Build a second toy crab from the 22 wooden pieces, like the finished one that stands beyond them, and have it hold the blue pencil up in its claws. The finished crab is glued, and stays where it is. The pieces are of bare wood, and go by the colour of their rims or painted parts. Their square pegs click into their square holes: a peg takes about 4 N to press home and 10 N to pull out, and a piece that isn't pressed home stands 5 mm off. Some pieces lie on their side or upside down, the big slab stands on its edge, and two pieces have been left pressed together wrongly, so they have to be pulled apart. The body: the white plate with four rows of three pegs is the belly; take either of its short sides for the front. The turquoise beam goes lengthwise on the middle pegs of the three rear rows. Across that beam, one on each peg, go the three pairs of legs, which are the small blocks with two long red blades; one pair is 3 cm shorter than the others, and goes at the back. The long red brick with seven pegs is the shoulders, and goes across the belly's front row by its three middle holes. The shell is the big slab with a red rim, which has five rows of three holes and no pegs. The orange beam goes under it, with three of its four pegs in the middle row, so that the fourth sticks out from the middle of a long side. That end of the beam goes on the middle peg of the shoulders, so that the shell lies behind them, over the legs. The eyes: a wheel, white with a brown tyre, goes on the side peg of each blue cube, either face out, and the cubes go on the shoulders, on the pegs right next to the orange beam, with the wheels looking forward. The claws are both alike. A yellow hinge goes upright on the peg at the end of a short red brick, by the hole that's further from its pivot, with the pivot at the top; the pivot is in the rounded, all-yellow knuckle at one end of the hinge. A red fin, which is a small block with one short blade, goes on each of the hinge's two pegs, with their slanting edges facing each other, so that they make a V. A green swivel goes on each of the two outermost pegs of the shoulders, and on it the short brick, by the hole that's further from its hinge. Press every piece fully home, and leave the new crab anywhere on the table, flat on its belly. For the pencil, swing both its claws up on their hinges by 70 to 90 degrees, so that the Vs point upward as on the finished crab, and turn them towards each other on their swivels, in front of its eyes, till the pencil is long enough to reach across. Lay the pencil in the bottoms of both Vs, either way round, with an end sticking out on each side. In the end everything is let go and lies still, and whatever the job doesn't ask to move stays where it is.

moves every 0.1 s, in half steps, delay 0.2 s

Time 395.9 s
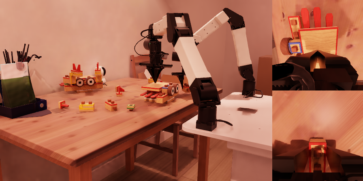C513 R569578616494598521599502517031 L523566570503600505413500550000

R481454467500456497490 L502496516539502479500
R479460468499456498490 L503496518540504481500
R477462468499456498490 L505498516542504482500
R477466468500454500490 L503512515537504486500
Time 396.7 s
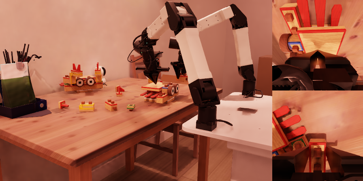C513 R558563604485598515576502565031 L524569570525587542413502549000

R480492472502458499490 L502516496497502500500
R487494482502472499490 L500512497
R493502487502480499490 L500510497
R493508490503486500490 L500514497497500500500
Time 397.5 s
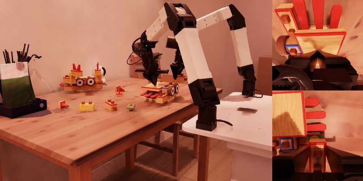C513 R551563596481598509549501587031 L524571570526586543413502549000

L499528488490500503500
R500496500 L501528487490500503500
R500496500 L499528488491500501500
L499528488492500503500
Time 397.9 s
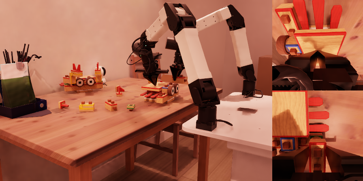C513 R550564595481598508546502589031 L524571570527586543413502549000

L499526488492500503500
L499526488490500503500
L499528488490500503500
L499526488492500503500
L497526490492500503500
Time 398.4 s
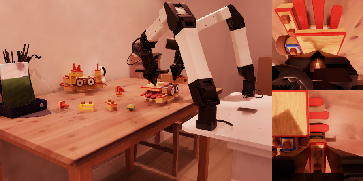C513 R550564595481598508546502589031 L524571570527586543413502549000

L499526488491500501500
L499526488490500503500
L499528488491500501500
L497526490492500503500
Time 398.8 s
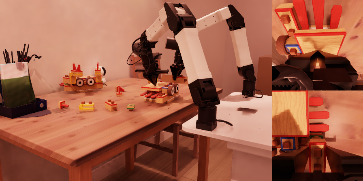C513 R550564595481598508546501589031 L524571570527586543413502549000

L497524490492500503500
L497526490491500504500
L497526490491500504500
R497502500 L497524490491500504500
R496502498 L497524490491500504500
R496506498 L497526490491500504500
R497510500 L497526490491500504500
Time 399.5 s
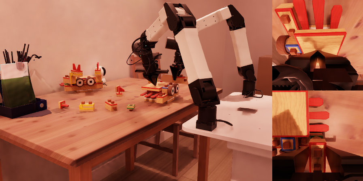C513 R550564595480598509546501589031 L524571570527586543413502549000

R496510501 L497524490492500503500
R496510501 L497526490492500503500
R497510500 L497526490491500504500
R497510500 L499526488491500504500
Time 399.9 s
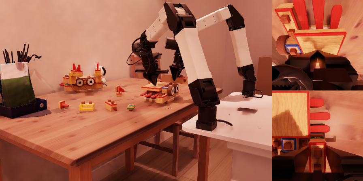C513 R549565595480598509546501589031 L524571570527586543413502549000

R500510500 L497526490491500504500
R500512500 L497526490491500504500
R500512500 L497524490491500504500
R500512500 L497526490491500504500
